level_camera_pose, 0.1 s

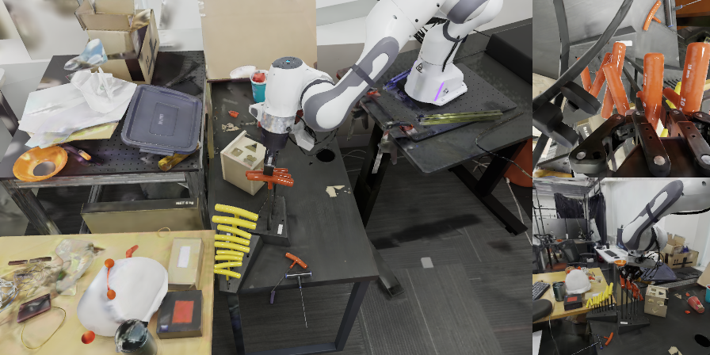R 6 894 776, -13 97 -19, -13 -21 -97, 20. Camera 1167, 0 76 65, 100 0 0
R502723444487597481487479403020

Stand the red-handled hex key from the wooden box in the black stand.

R502724444487597481487479403033
